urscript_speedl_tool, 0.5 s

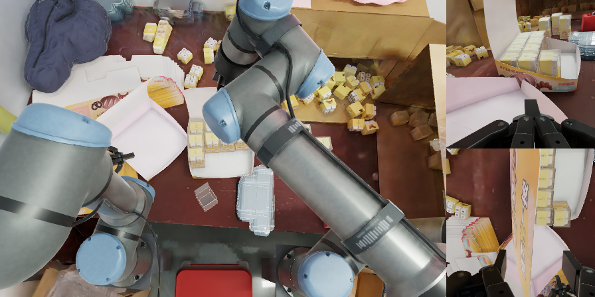R -8 624 398, -26 96 7, 4 9 -100, 58. L -278 847 300, 87 31 38, 34 16 -93, 0. Camera 968, 1 93 36, 100 -1 0

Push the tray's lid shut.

speedl(in_tool([0.043, 0.274, 0.092, 0.10, 0.22, -0.02]), a=5) # right
rq_move(85) # right
speedl(in_tool([0.000, 0.000, 0.000, 0.00, 0.00, 0.00]), a=5) # left
rq_move(255) # left
